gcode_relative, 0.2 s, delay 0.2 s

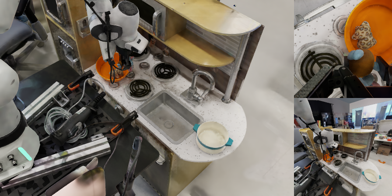R 537 198 194, 3 24 -97, 38 90 24, 47. Camera 7 -624 1136, 40 49 -77, 78 -63 0

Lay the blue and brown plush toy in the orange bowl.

G91 G1 X-1.3 Y22.7 Z0.0 A0.6 B-1.0 C4.8 S7.1
